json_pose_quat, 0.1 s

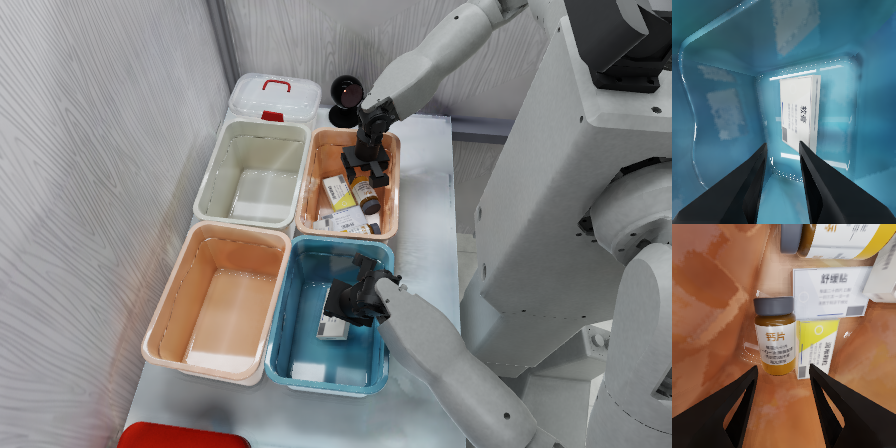R 367 -323 76, 8 5 -100, 91 41 9, 62. L 390 60 101, 36 -21 -91, -91 12 -39, 37. Camera 351 451 1030, 6 -54 -84, -99 -11 0
{"right": {"position": [0.367, -0.323, 0.076], "rotation": [0.021, 0.543, 0.838, 0.043], "gripper": 0.062}, "left": {"position": [0.390, 0.060, 0.101], "rotation": [0.073, -0.634, 0.744, -0.200], "gripper": 0.037}}

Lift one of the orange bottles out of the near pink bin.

{"right": {"position": [0.363, -0.327, 0.059], "rotation": [0.024, 0.546, 0.836, 0.040], "gripper": 0.063}, "left": {"position": [0.384, 0.062, 0.133], "rotation": [0.061, -0.637, 0.735, -0.224], "gripper": 0.059}}
